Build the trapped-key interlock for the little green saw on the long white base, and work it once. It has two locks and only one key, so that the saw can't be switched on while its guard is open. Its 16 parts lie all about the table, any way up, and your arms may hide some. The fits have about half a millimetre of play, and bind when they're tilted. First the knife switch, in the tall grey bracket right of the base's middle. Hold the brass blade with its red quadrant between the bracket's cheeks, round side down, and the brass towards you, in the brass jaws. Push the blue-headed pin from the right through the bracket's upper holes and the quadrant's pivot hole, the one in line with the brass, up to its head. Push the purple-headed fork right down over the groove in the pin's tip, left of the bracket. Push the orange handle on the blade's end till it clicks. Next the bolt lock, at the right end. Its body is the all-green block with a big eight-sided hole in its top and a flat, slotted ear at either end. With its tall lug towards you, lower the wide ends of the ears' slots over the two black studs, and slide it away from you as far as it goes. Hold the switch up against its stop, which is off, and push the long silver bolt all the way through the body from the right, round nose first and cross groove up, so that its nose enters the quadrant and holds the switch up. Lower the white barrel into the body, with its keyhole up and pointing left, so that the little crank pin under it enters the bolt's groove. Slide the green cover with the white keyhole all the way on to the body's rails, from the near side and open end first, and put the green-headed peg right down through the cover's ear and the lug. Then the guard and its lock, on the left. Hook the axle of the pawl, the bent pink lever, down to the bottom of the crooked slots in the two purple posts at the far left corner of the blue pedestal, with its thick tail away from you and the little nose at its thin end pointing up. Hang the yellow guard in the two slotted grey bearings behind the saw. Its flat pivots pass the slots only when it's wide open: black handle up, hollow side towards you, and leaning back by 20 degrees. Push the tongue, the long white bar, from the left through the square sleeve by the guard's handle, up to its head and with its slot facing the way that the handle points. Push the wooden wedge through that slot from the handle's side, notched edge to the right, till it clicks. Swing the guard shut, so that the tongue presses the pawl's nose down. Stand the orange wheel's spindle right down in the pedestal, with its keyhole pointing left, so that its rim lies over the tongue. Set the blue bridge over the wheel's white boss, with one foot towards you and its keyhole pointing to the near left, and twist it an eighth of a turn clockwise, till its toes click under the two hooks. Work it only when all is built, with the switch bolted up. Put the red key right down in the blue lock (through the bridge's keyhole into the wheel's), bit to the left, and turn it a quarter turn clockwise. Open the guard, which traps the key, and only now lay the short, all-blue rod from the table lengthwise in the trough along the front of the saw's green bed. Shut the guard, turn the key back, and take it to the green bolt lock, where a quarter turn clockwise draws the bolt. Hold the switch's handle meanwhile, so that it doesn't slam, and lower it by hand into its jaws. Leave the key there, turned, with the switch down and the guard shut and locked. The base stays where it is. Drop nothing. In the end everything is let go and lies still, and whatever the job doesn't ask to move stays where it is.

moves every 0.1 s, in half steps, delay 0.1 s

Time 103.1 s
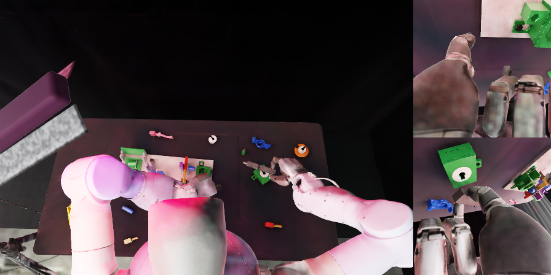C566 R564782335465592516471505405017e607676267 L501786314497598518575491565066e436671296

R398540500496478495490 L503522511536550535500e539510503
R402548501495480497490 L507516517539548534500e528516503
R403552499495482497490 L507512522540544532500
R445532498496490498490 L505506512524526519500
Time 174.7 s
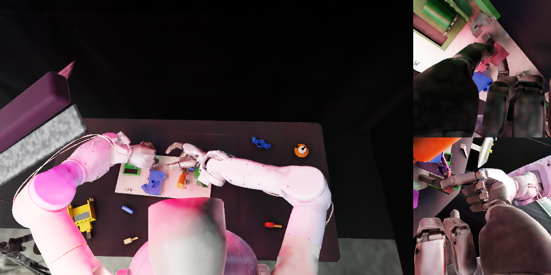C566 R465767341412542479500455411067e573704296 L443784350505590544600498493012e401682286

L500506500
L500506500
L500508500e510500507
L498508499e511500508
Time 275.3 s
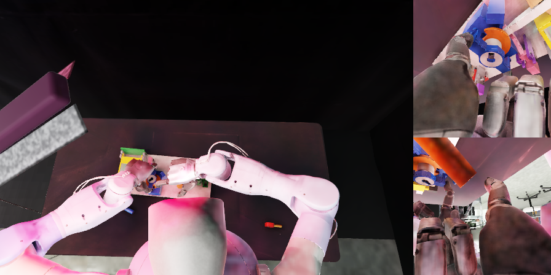C566 R469764313459591489587535465067e581713291 L444780327500600500510500599072e375702254

hold
L500502500
L502504501
L502506501
L500506500
L500508500
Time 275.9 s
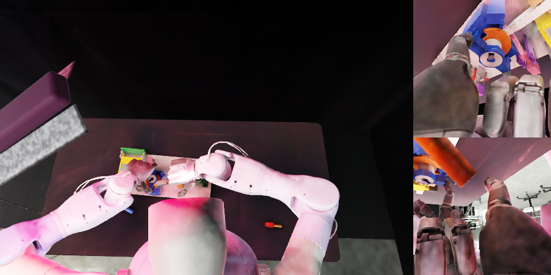C566 R469764313459591489587535465067e581713291 L444781327500600500510500599072e375703254

L500508500
L500506500
L500506500
L500506500
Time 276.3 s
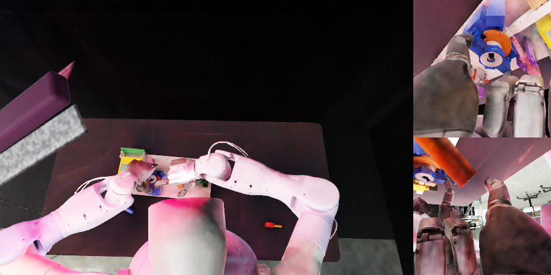C566 R469764313459591489587535465067e581713291 L444782327500600500510500599072e376703255

hold
hold
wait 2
L500500500500508500490
L499500502500518500490
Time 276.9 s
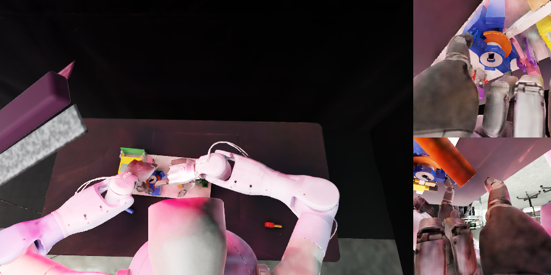C566 R469764313459591489587535465067e581713291 L444783327500600500512500599072e376703255

L498500504500520500490
L499500502499520502490
L501500503499522502490
L501500503500522500490
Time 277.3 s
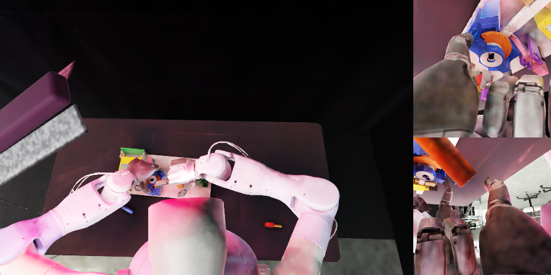C566 R469764313459591489587535465067e581713291 L444783327499600500527500596072e376702255

L501500503500522500490
L501500503500522500490
L501500503500522500490
L501500503500520500490
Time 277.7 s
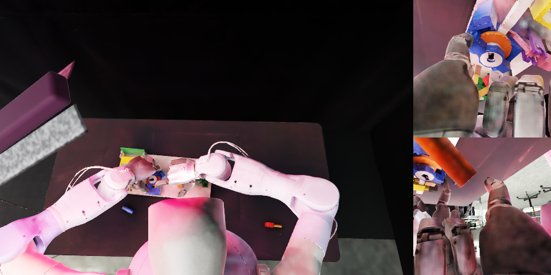C566 R469764313459591489587535465067e581713291 L444783328499600500542500591072e376702256

L501500503500520500490
L501500503500522500490
L501498503500522500490
L501498503500522500490
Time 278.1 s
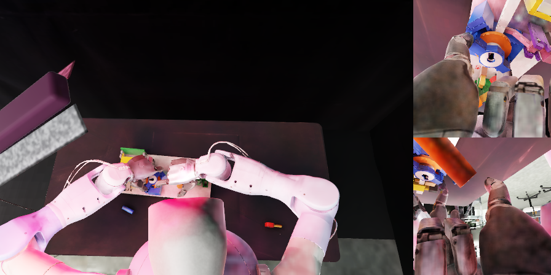C566 R469764313459591489587535465067e581713291 L444783328499600500556500583072e377701258

L501500503500522500490
L501500503500522500490
L503498504500522500490
L503498504500520500490
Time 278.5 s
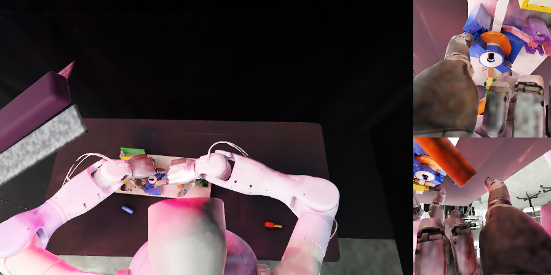C566 R469764313459591489587535465067e581713291 L445783329499600500569500572072e378701260

L503500504500520500490
L503500504500522500490
L502498501500512500490
Le503488508
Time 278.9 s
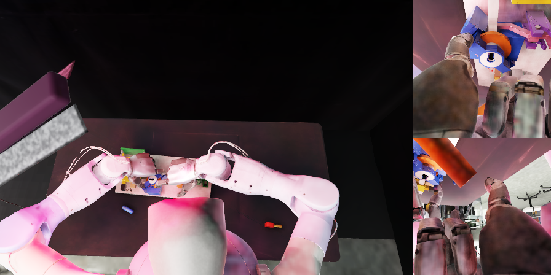C566 R469764313459591489587535465067e581713291 L445783329499600499579501562072e379701263

Le502488505
hold
hold
hold
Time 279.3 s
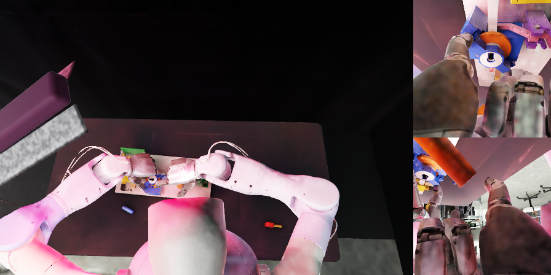C566 R469764313459591489587535465067e581713291 L445783329499600500579501561072e380700264

hold
hold
L502500501500502500514
hold
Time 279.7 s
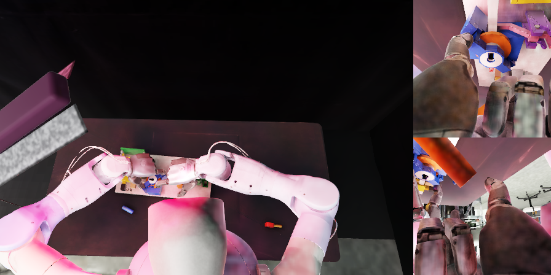C566 R469764313459591489587535465067e581713291 L445783329499600500579501561072e380700264

hold
L497502501500498500494
L497502501500498500491
hold
